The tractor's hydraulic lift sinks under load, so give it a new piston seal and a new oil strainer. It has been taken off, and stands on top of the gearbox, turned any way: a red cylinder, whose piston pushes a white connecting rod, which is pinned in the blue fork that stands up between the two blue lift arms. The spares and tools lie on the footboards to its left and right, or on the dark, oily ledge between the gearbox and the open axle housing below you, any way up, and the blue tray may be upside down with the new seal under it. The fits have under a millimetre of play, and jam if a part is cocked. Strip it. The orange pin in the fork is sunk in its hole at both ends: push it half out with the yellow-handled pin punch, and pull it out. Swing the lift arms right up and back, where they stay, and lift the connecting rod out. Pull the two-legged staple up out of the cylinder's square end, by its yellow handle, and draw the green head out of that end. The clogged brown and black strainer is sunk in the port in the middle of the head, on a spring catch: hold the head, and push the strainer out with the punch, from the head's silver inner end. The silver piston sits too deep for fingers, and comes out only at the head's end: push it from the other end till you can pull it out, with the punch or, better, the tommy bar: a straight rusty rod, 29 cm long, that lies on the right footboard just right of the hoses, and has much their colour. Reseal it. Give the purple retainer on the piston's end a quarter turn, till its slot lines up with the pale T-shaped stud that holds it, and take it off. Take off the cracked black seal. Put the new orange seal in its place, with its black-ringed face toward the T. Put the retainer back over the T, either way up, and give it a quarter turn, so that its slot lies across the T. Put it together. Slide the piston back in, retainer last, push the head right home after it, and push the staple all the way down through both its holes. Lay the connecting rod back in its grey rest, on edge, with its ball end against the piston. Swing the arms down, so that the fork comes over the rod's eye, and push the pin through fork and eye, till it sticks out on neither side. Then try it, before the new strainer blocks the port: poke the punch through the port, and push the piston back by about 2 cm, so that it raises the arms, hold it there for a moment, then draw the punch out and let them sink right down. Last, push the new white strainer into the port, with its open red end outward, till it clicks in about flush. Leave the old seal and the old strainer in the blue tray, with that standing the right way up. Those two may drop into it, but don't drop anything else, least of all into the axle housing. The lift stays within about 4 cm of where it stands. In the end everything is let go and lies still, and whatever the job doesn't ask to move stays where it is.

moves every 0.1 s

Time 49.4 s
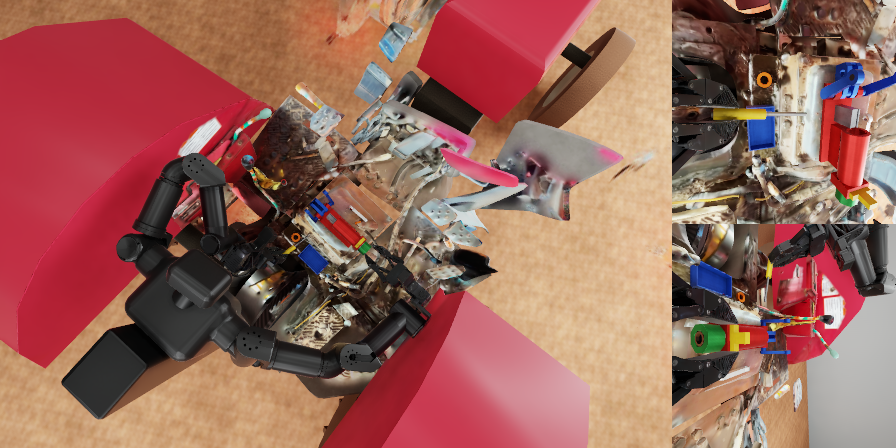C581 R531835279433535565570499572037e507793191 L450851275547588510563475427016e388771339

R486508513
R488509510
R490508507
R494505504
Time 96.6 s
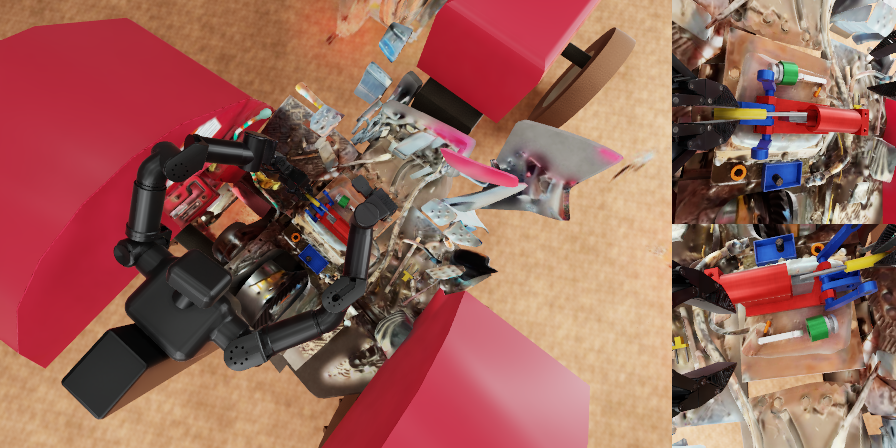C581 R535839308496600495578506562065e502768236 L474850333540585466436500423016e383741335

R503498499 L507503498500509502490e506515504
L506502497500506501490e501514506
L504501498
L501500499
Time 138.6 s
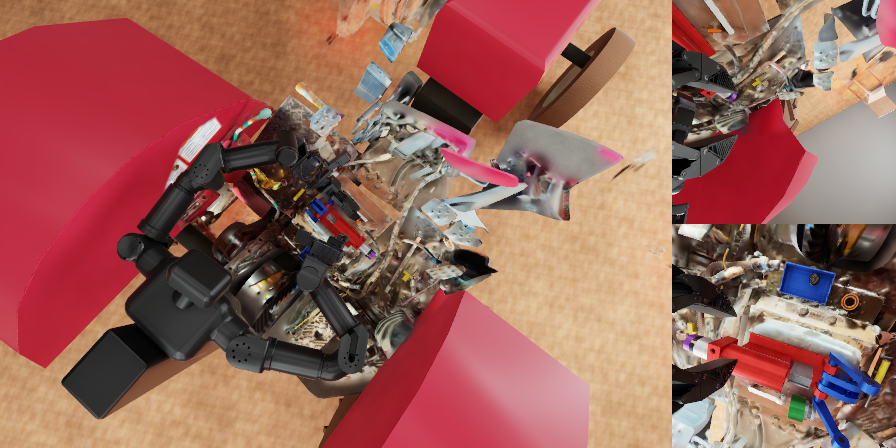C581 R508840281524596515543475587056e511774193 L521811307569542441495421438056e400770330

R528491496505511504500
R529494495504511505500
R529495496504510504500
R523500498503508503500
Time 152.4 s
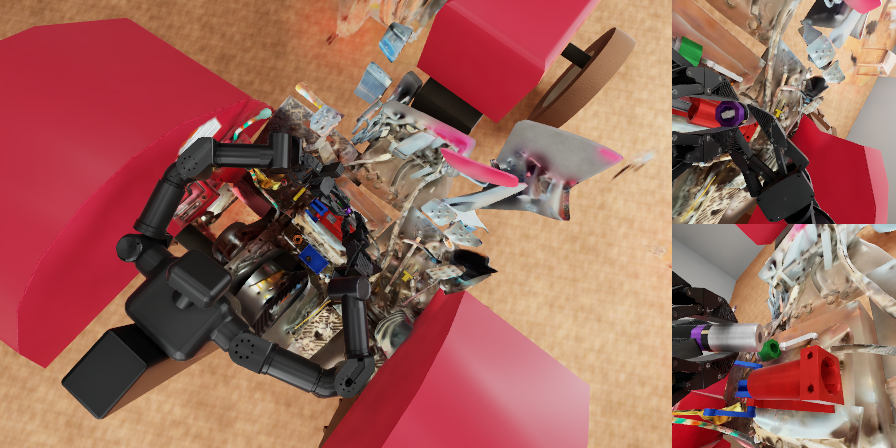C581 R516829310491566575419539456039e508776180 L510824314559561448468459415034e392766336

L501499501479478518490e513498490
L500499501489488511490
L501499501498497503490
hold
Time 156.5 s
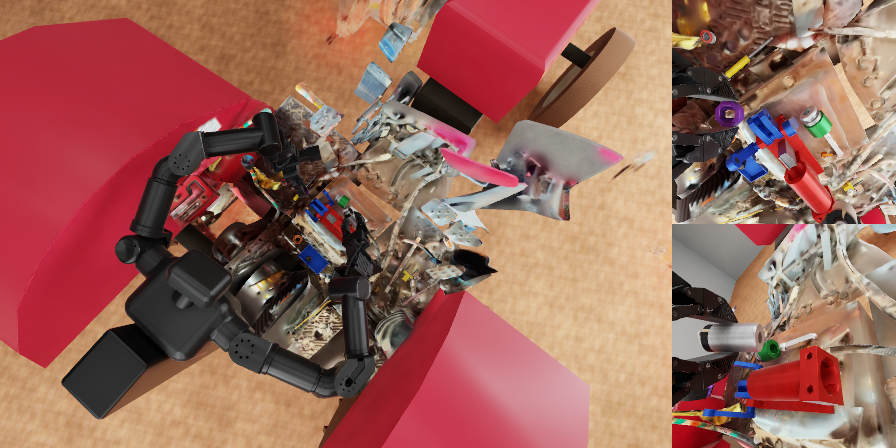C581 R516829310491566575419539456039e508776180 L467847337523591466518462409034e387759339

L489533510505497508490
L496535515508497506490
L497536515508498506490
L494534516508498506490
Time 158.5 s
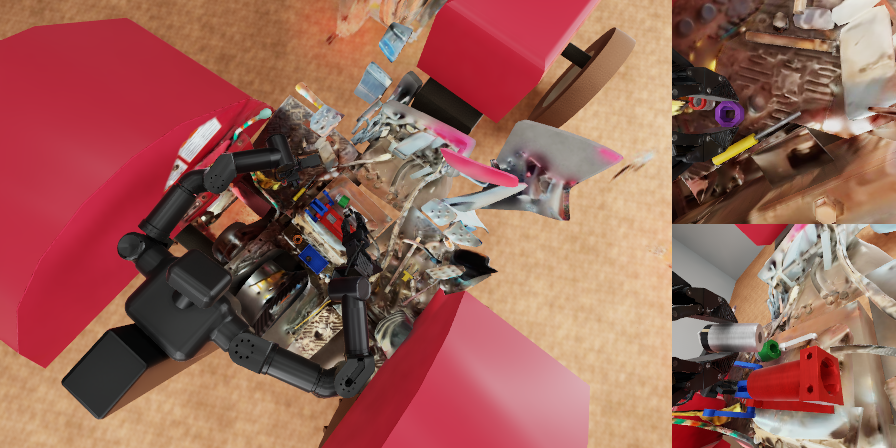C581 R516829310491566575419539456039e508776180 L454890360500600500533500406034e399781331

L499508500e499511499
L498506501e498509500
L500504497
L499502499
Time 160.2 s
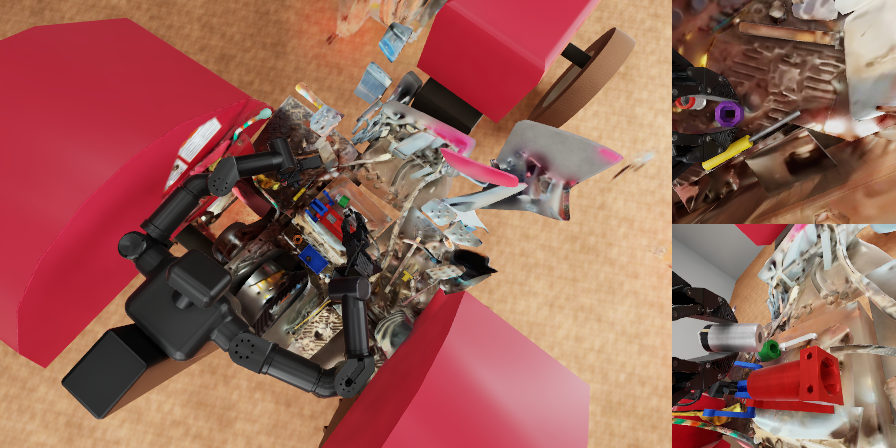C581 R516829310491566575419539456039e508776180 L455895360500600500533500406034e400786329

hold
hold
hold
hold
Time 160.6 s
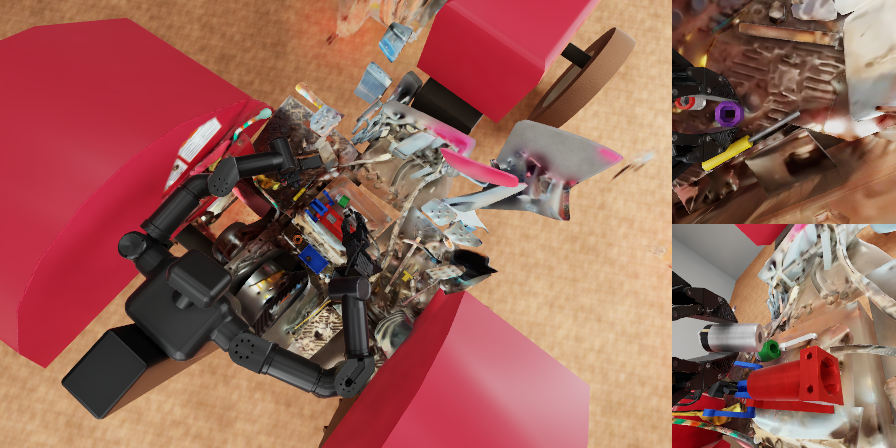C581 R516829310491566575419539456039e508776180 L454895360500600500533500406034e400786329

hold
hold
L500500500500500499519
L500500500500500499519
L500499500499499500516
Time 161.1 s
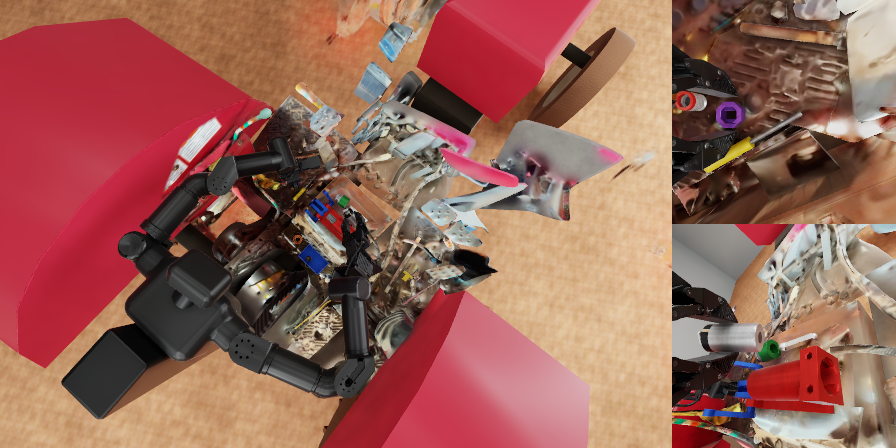C581 R516829310491566575419539456039e508776180 L454895360500600500533500406048e400786329

L502498500499500500506
hold
hold
hold
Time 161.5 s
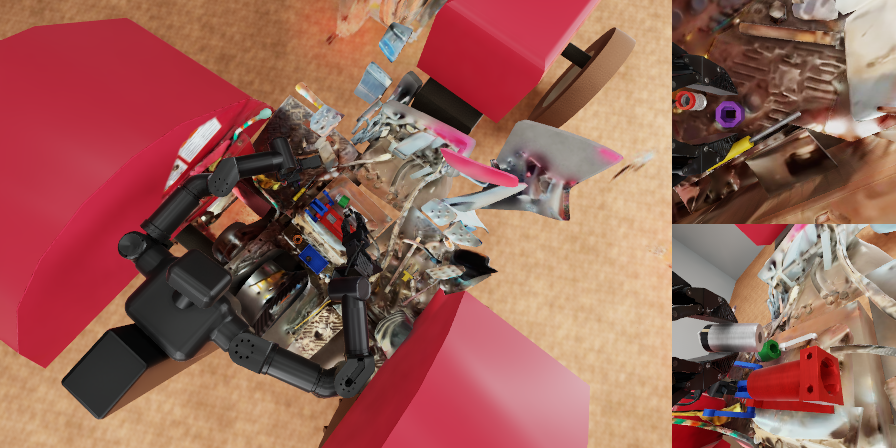C581 R516829310491566575419539456039e508776180 L454895360500600499533499406052e401786328

hold
L500489500
L500478500
L503469501
L503468502
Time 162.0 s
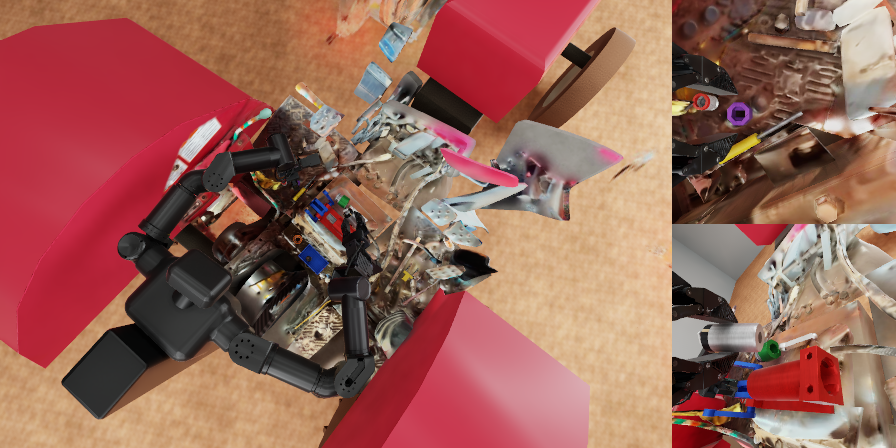C581 R516829310491566575419539456039e508776180 L453889360499600499533500406052e399782331

L512460494497500495505
L521451486494499491505
L527446484492500489500
L527447483492500489500
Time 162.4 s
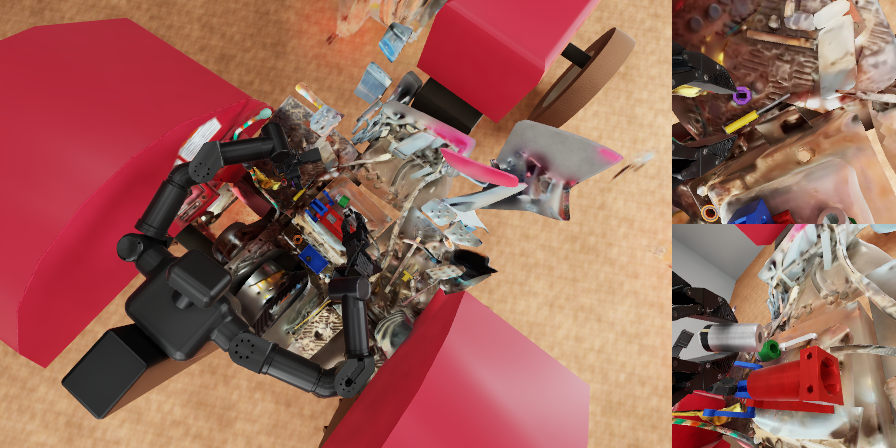C581 R516829310491566575419539456039e508776180 L461870353510599490533487406056e393771336

L529448480491500488500
L529450479491500488500
L530452478491500488500
L531453477490500487500
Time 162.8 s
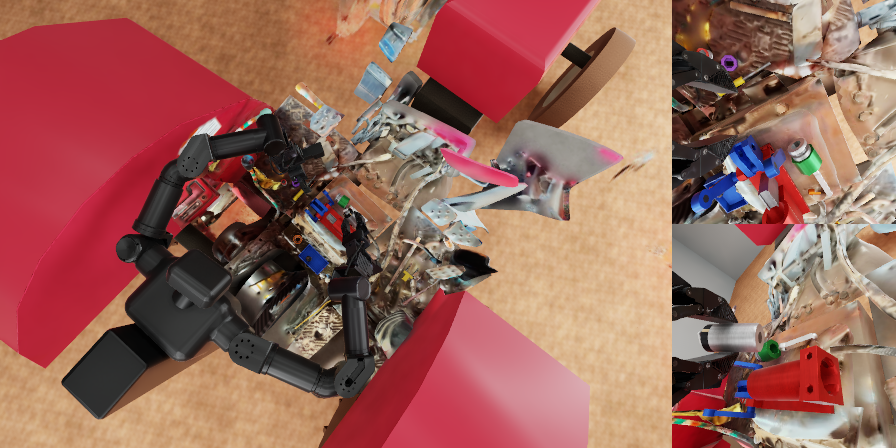C581 R516829310491566575419539456039e508776180 L473851344526594477529469410056e390764338

L532453476490500487500
L533454476490500487500e498484498
L534456473490501487500e501486497
L532459475491501488500
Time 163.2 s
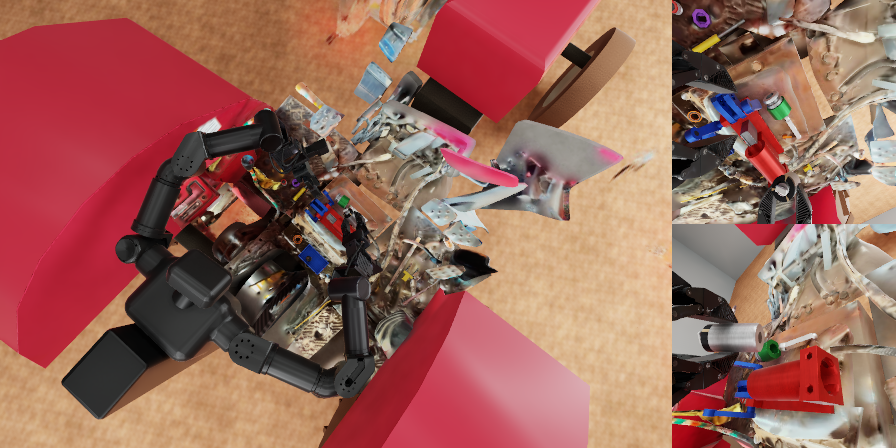C581 R516829310491566575419539456039e508776180 L484836335540584465523453415056e389760337

L535461471490500487500
L537462471490500487500
L527475476492501491500
L519486483495500495500
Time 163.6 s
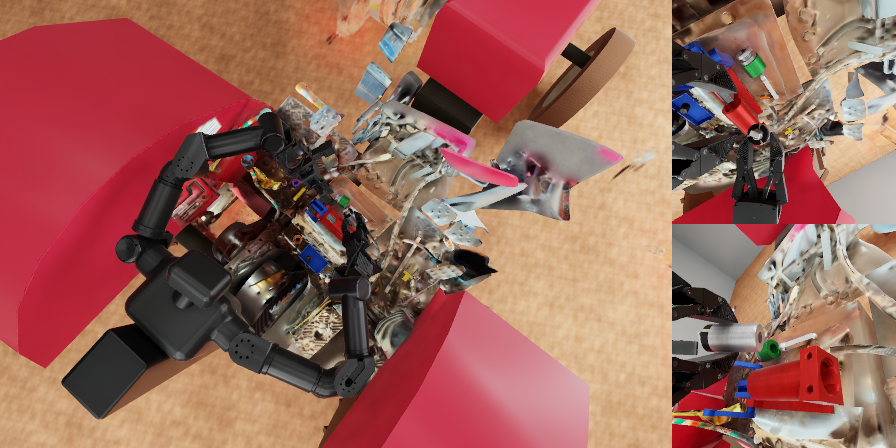C581 R516829310491566575419539456039e508776180 L498821324553571454514439422056e391760336

L514492488497500496500
L511494491498500497500
L508495492498500498500
L508495493498500498500
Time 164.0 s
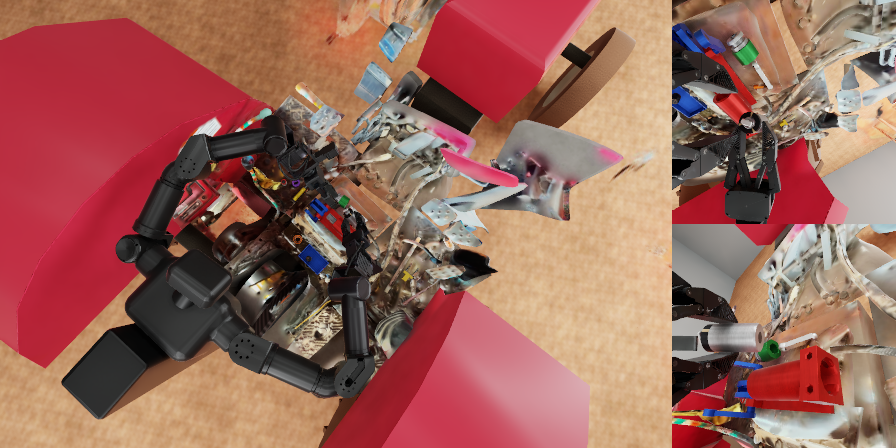C581 R516829310491566575419539456039e508776180 L502820320556567452512436424056e393761335

L507495494
L506495494498500498500
L506495495498500498500
L506496495498500498500
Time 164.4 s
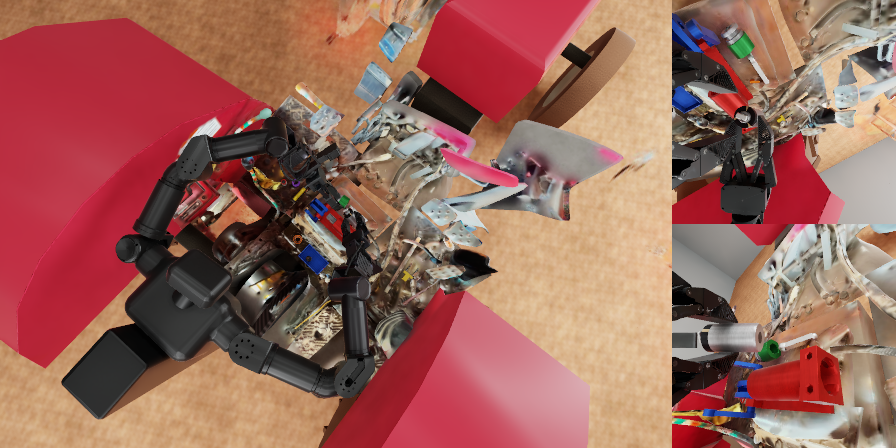C581 R516829310491566575419539456039e508776180 L504818319557565450510434425056e394761335

L505496496
L502497497
L501497498
L501498499
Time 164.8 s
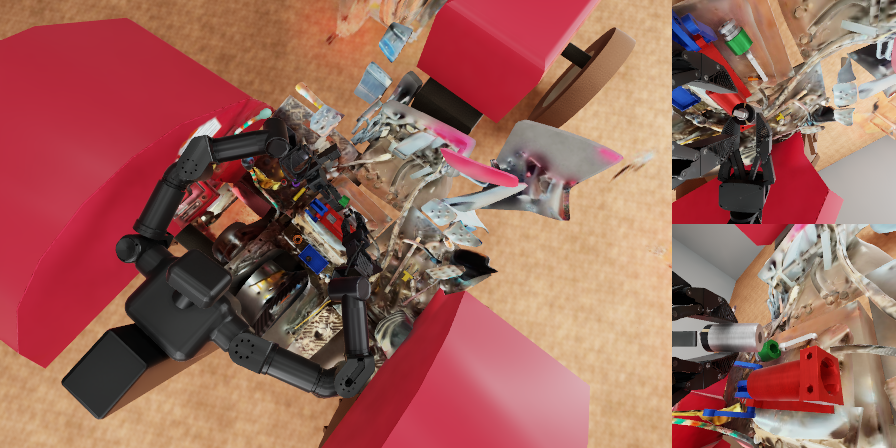C581 R516829310491566575419539456039e508776180 L505818318558564450510434426056e395762334

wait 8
L505507496498502499500
L508513493496504498500
L505515494497504500500
L505513495
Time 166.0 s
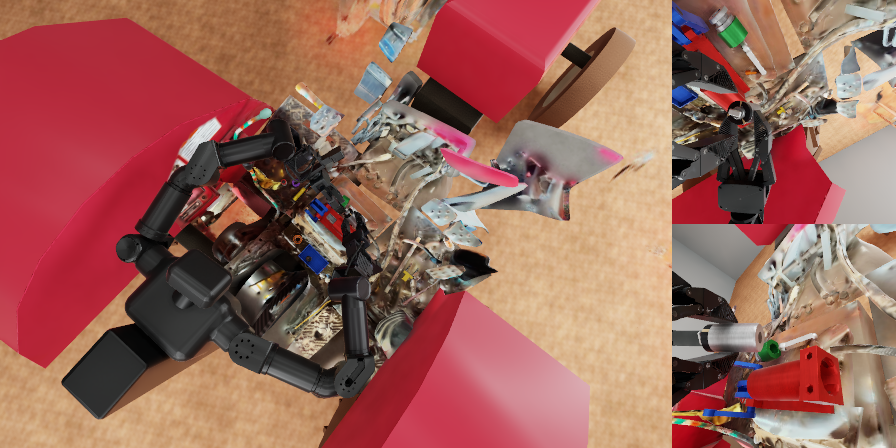C581 R516829310491566575419539456039e508776180 L508821316557561445505430428056e399764331

L507510494
L506509493
L502506497
L502505498
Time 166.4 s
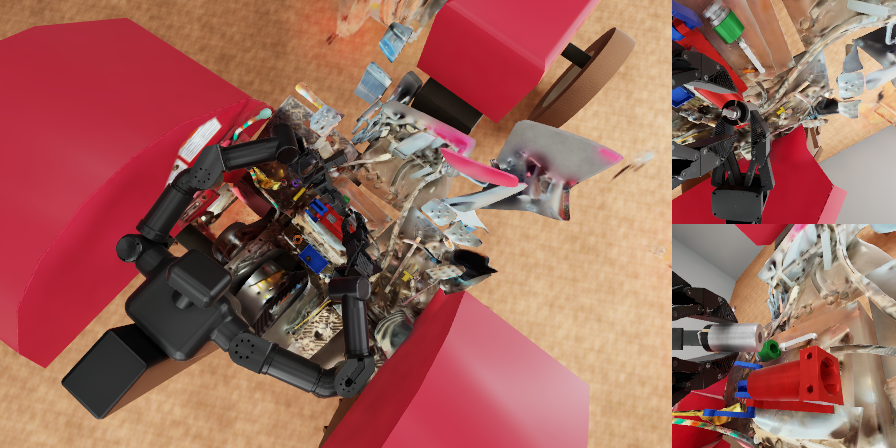C581 R516829310491566575419539456039e508776180 L510823314557561445505430428056e402766329

L503506498
L504507496
L503507496
L503507497
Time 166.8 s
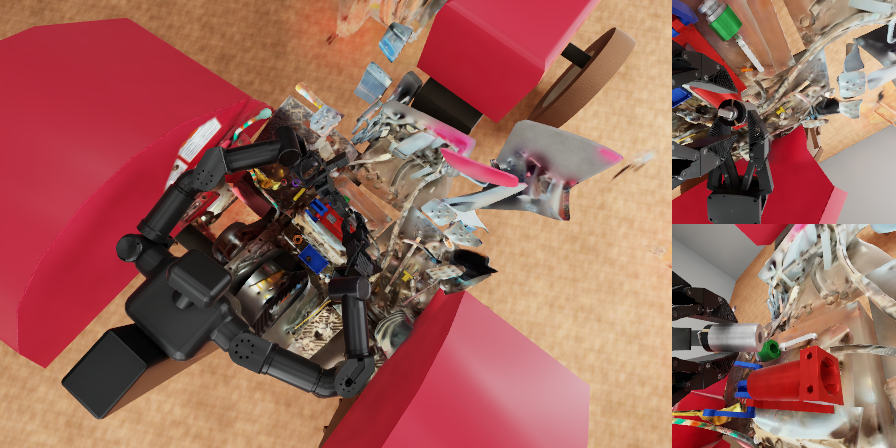C581 R516829310491566575419539456039e508776180 L512825312557561445505430428056e403767328

L502505498
L501503499500500501470
L500502501500499500470
L499502501501500500478e498502503
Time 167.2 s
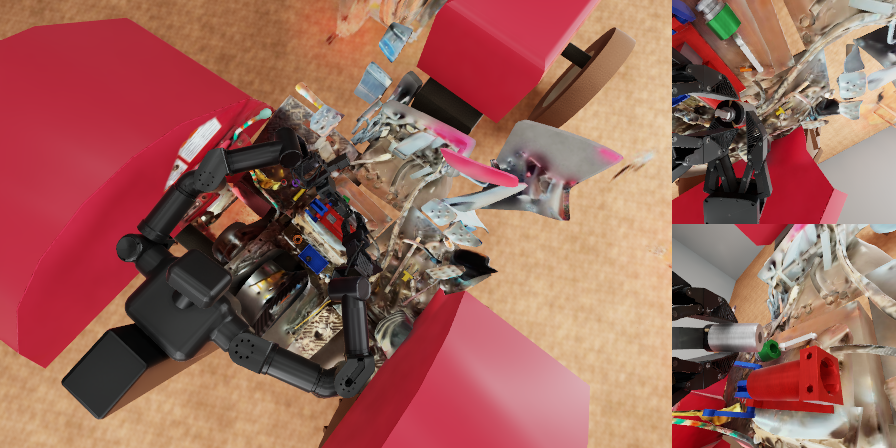C581 R516829310491566575419539456039e508776180 L512826312557561445505431428038e404767327

L498501501500500500490
L499501500500500501489
L499501500500500501489
hold
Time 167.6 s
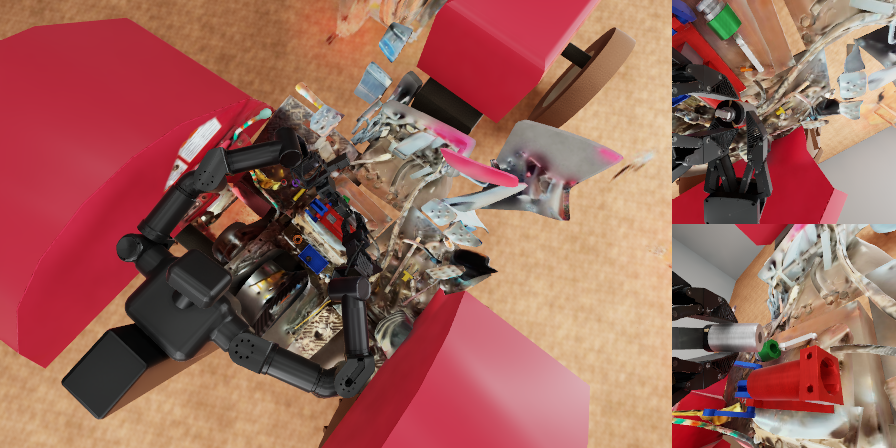C581 R516829310491566575419539456039e508776180 L512826312557561445506430428038e404768327

hold
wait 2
L497499502
L496497504
L496497503
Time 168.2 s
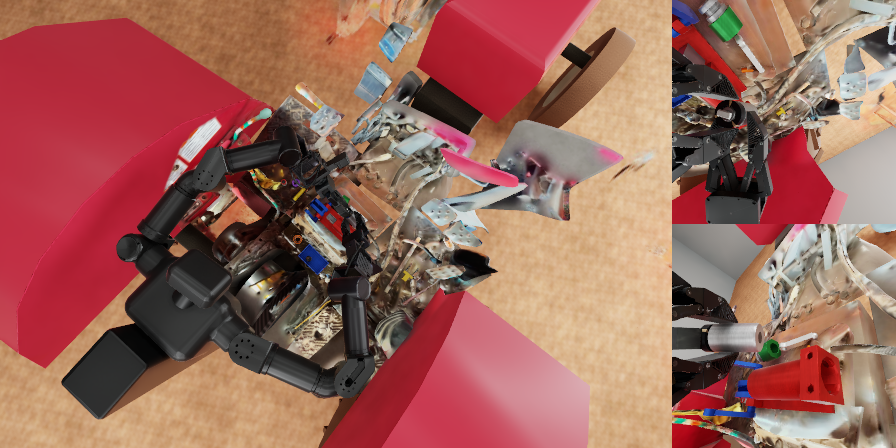C581 R516829310491566575419539456039e508776180 L511825312556562445506431428038e403767328

L496497503
L496496504
L497497503
L496497504
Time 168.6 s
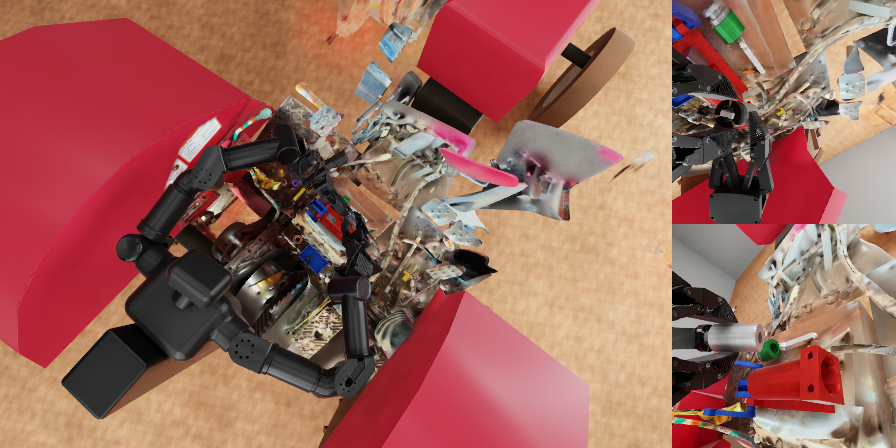C581 R515829310490566575419539456039e508776180 L510824313556562445506431428038e402766328

L496496504
L497497504
L497496503
L496495504
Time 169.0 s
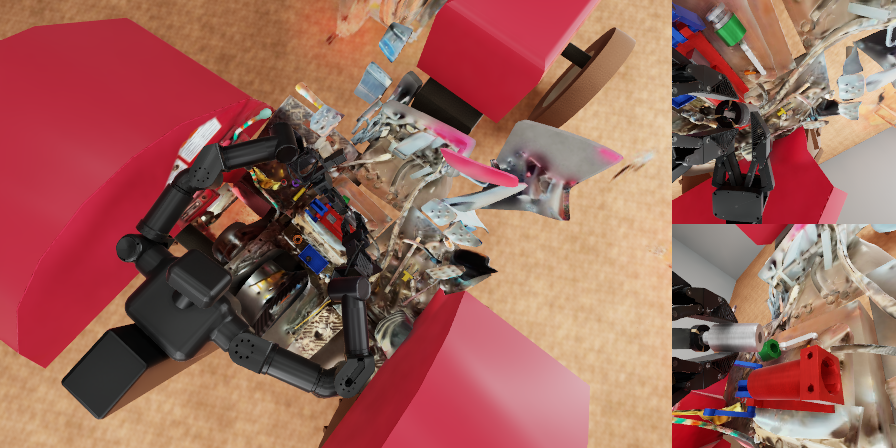C581 R516829310491566575419539456039e508776180 L509823315556562445506431428038e401766329

L496496504
L498498502
hold
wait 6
L496495504
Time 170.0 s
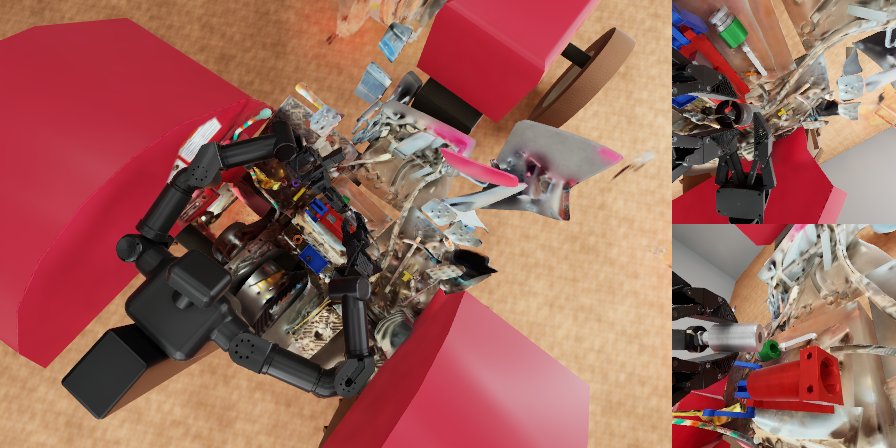C581 R516829310491566575419539456039e508776180 L508822316556562445506431428038e400765331

L491490509
L481498502504502503490
L473510491508505506490
L473512486508506507490
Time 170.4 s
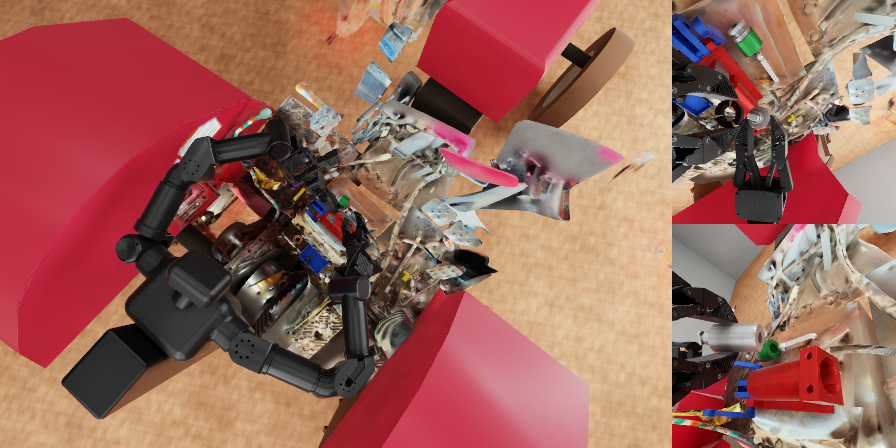C581 R516829310491566575419539456039e508776180 L501823315552567447507436424038e395763334

L479516484508506506490
L483522480510507505490
L484526476510507505490
L486526475510507504490
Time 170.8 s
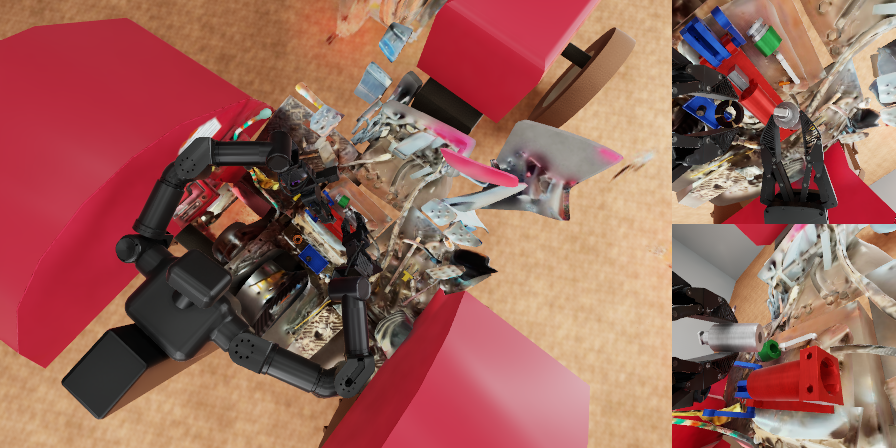C581 R516829310491566575419539456039e508776180 L493832307541579455503449414038e393761335

L487527476510507503490
L487528475510507503490
L491519483505505503490
L492519482505505502490
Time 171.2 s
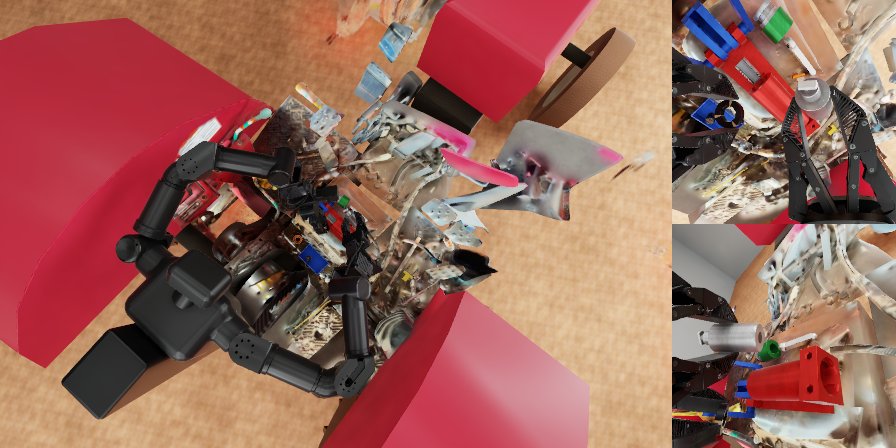C581 R516829310491566575419539456039e508776180 L490840299535585461498459409038e394762335

L492525481509505501490
L487530473510507501490
L490521481506506501490
L491521483506505500490
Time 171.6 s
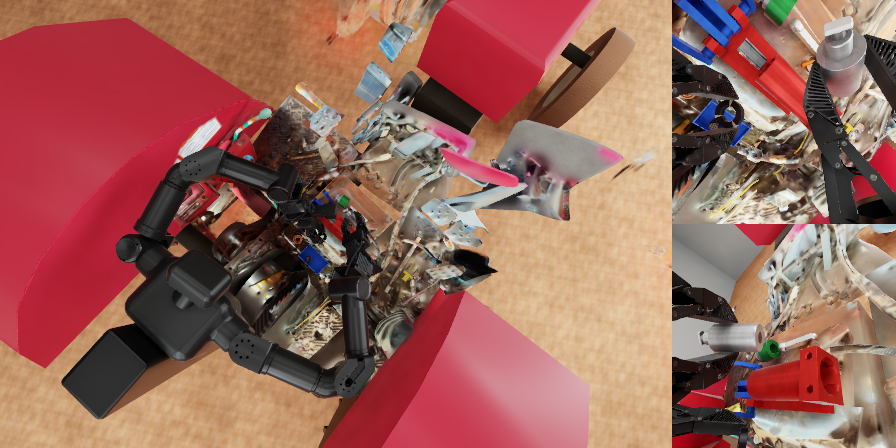C581 R516829310491566575419539456039e508776180 L487848292533589470491471405038e395764334

L491526481509505498490
L486532474509506499490
L489523481505504500490
L490523482505504498490
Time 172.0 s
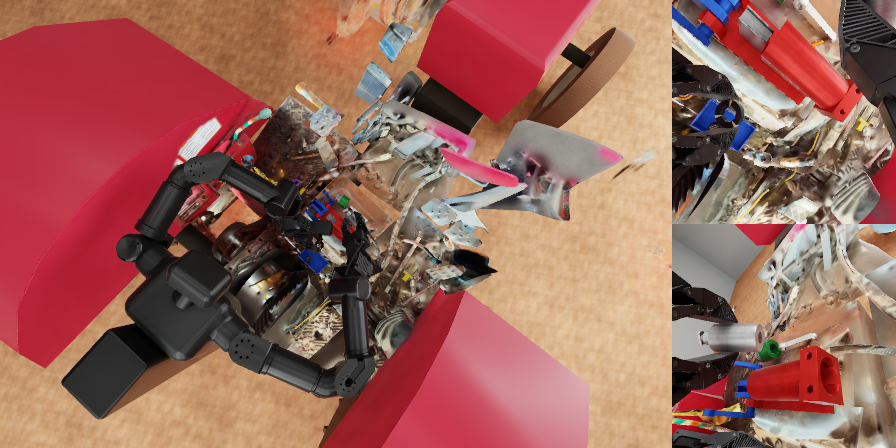C581 R516829310491566575419539456039e508776180 L484857285534591478485482403038e396768334

L491527482507503495490
L485531476507504496490
L487523482505503498490
L490519485503501497490
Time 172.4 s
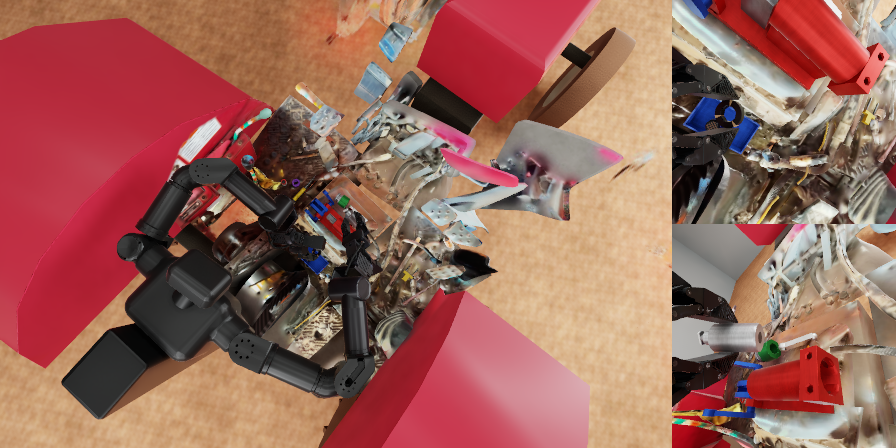C581 R516829310491566575419539456039e508776180 L481866279540590486481493402038e396774334

L493518489502500496490e494524503
L489519488501500497490e493526503
L492515489501499497490
L493511490
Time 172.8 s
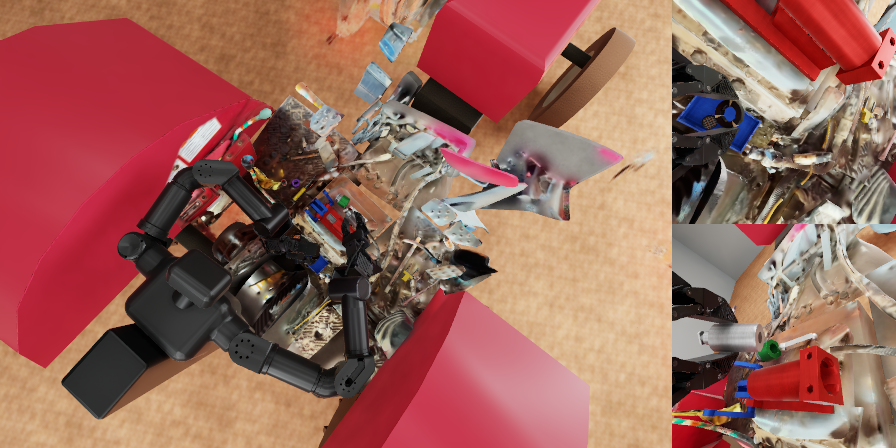C581 R516829310491566575419539456039e508776180 L479871275545588489481497402038e394781335

L494511493501500499490
L496509496501500498490
L494509495e495515501
L495509495501500499490e495516500
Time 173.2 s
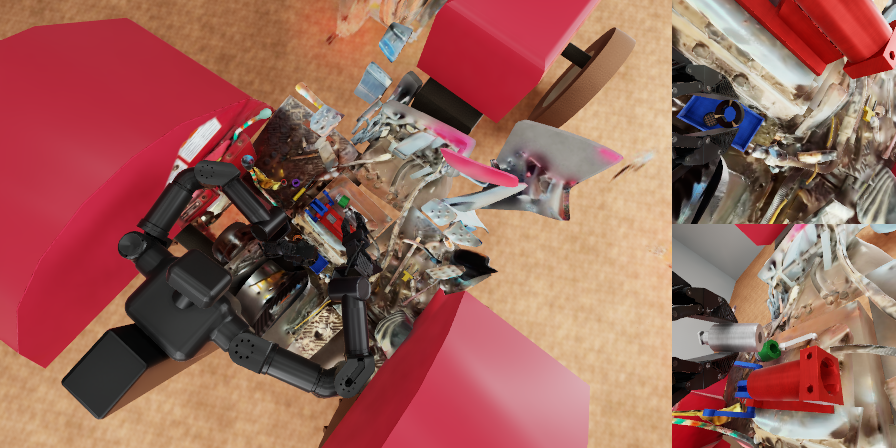C581 R516829310491566575419539456039e508776180 L478874274547588490481499402038e393784335

L496508493500500498490
L496506494
L497504499
L499503500
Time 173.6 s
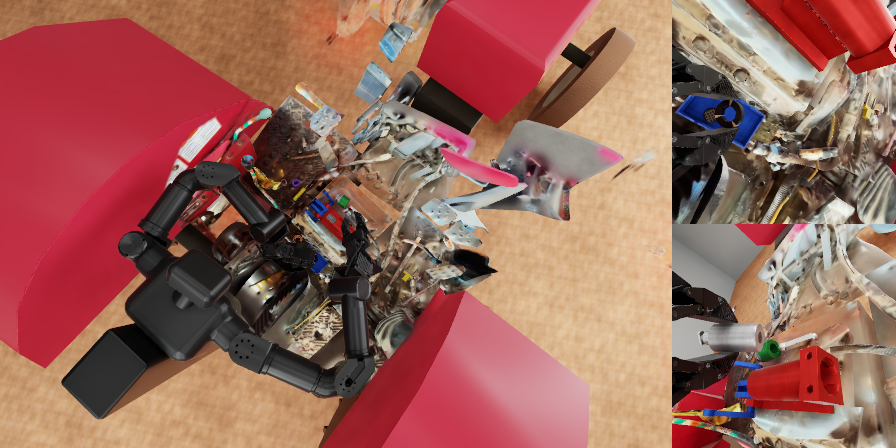C581 R516829310491566575419539456039e508776180 L477875272549587490481500402038e392787335

L499502500
L499502500
L499502500
L499502500
L499502500
L499502500
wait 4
L503504496
L505507493
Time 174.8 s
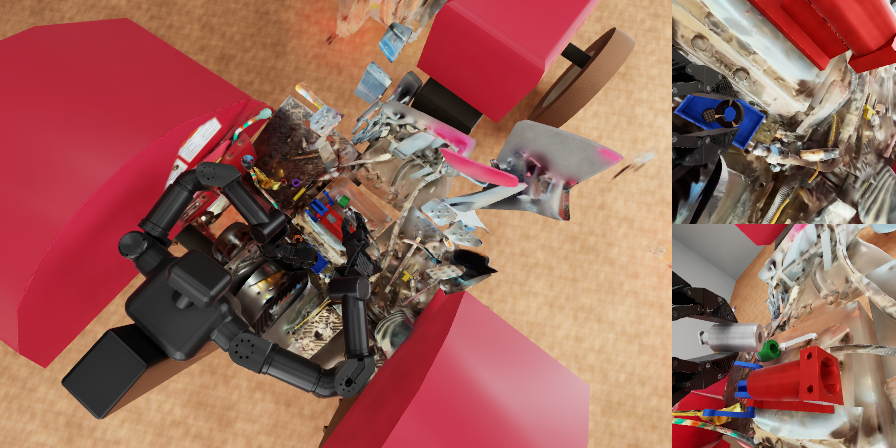C581 R516829310491566575419539456039e508776180 L478877272549587490481500402038e393788334

L505508491
L503505495
L502504496
L503504496e501512496
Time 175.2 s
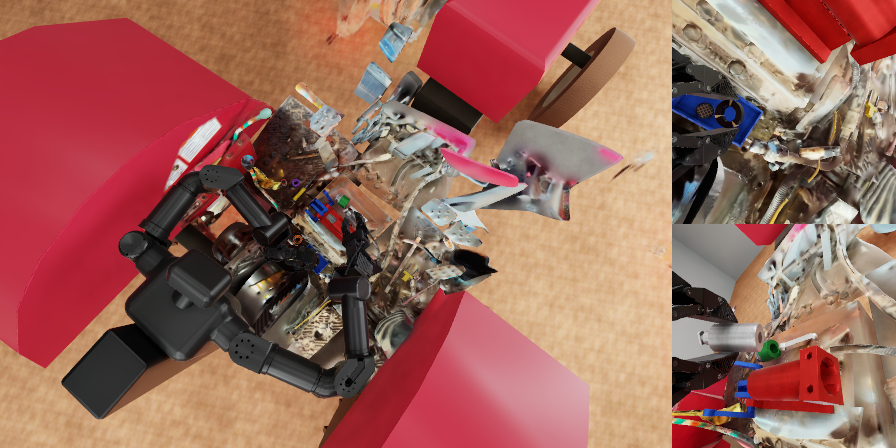C581 R516829310491566575419539456039e508776180 L479879270549587491481500402038e395790332

L503504494e501514495
L504504493
L504504494
L503502496
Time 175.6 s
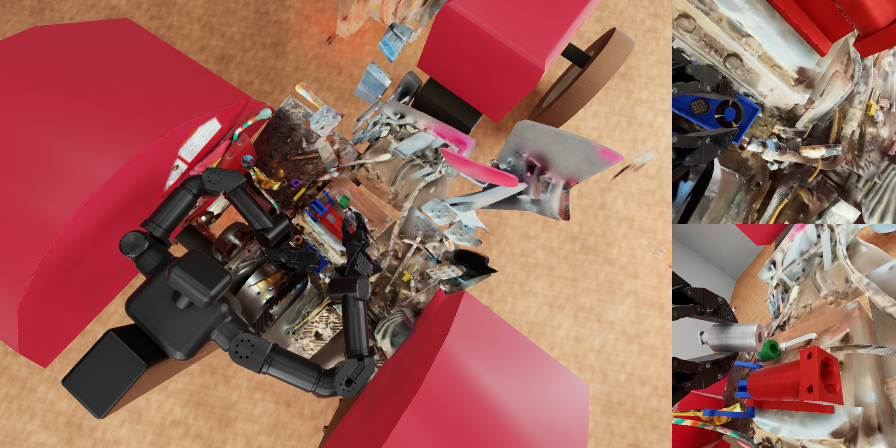C581 R516829310491566575419539456039e508776180 L480881268549587490481500402038e395794331

L501500497
hold
hold
hold
L501499499500500500519
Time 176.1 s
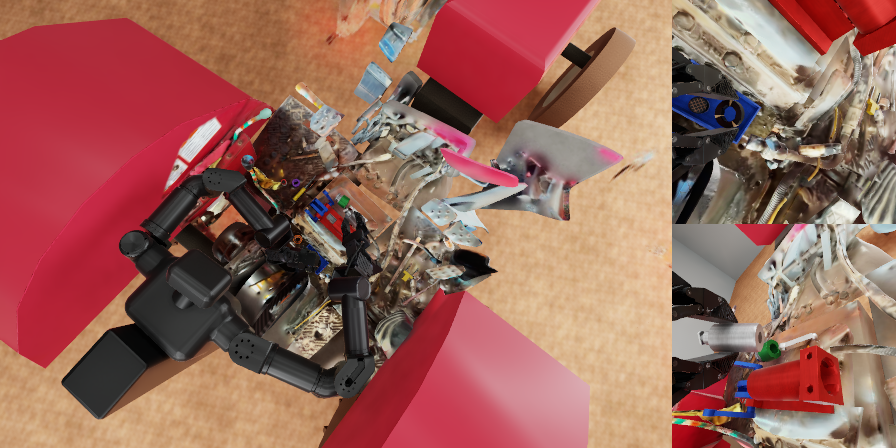C581 R516829310491566575419539456039e508776180 L481881268549587490481500402039e395794330

L501499499501500500520
L500499500501500500516
L500500500500500500506
hold
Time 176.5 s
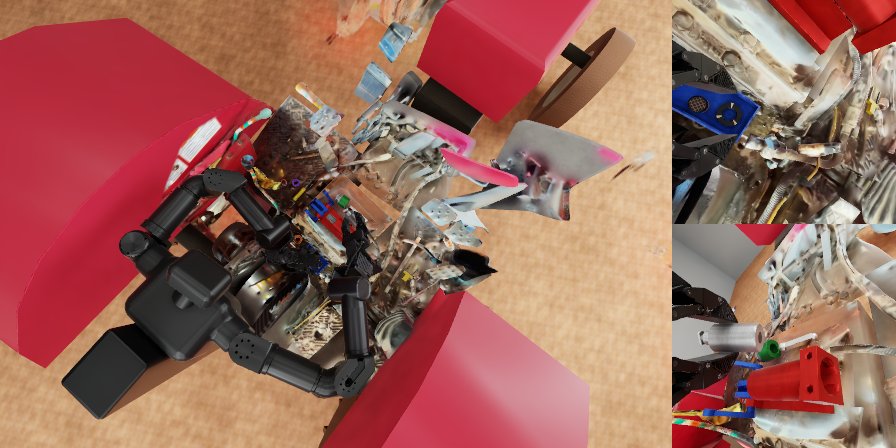C581 R516829310491566575419539456039e508776180 L481881268549587491481500402056e396794330

hold
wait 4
L500490501
L500480500
L494482511501497505500
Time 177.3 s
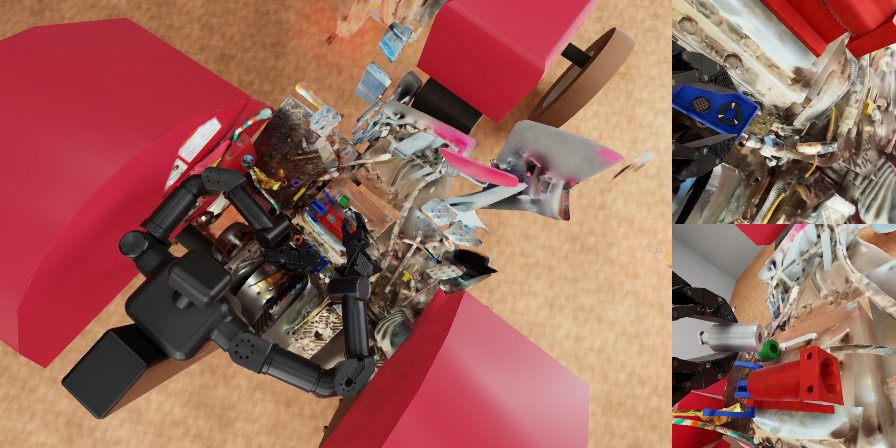C581 R516829310491566575419539456039e508776180 L479877268547588491482499402056e396791331

L485491522501494511500
L483495529501493513500
L484494530502493513500
L484495530502493513500
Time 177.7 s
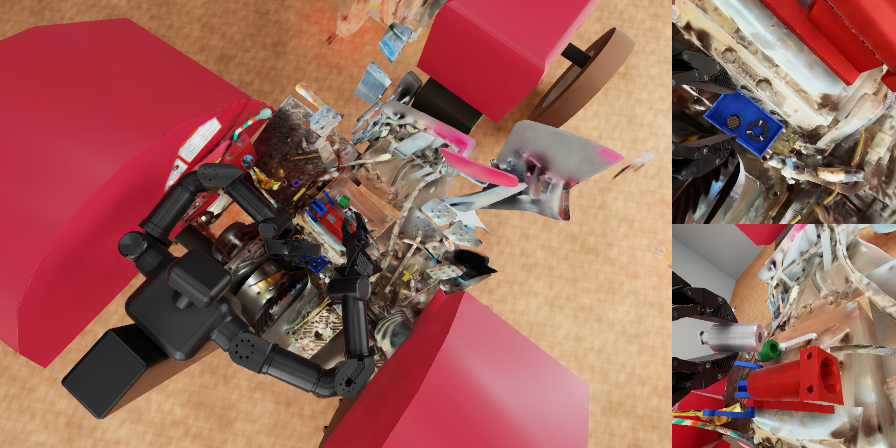C581 R516829310491566575419539456039e508776180 L471876278529596495492497400056e396786333

L484496529502493513500
L484499528502493512500
L485501525502494511500
L488502519502496508500
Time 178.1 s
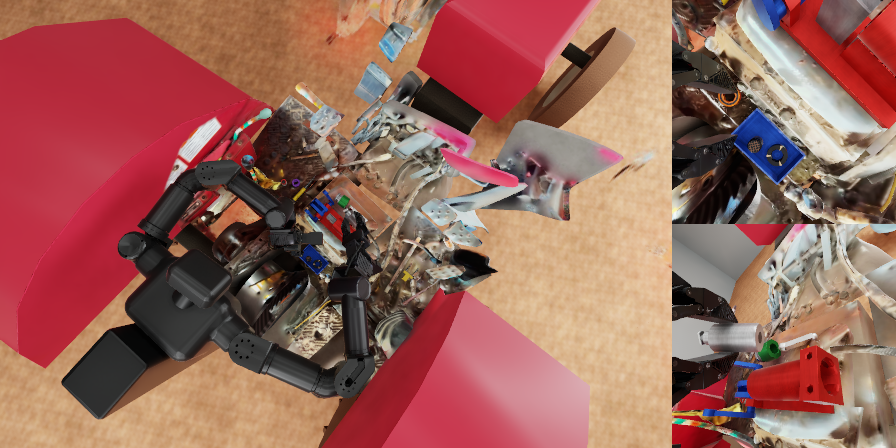C581 R516829310491566575419539456039e508776180 L464876288512599498501498400056e396782333

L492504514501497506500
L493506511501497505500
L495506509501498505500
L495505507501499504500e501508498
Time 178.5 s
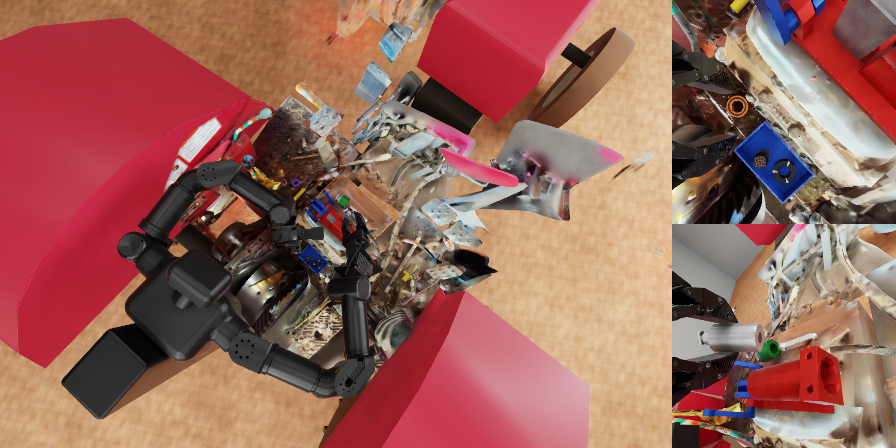C581 R516829310491566575419539456039e508776180 L461878292505600500505500400056e397782332

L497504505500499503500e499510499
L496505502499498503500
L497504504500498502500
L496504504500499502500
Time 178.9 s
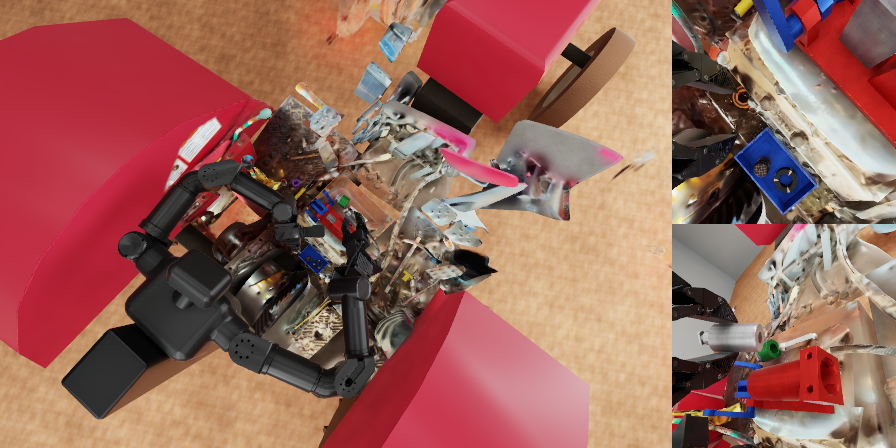C581 R516829310491566575419539456039e508776180 L459880294502600500507500400056e397784332

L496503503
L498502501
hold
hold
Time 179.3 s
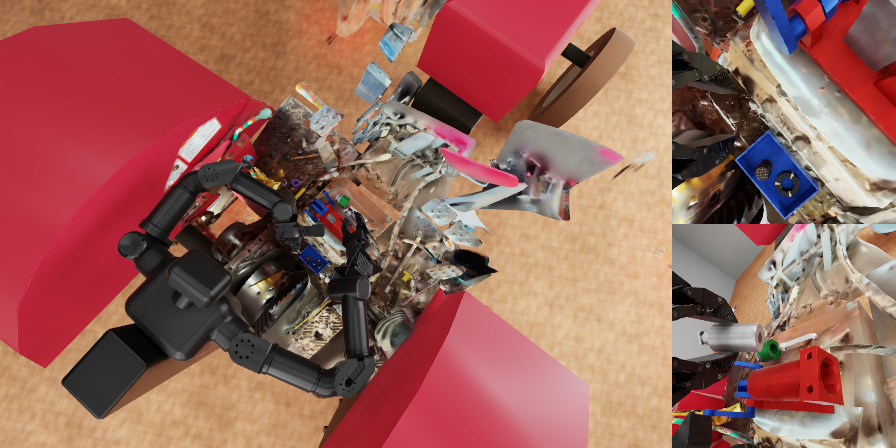C581 R516829310491566575419539456039e508776180 L459880294501600500507500400056e397784332

hold
hold
L499499501505504497500
L500498501510509492500
L498496499511512490500
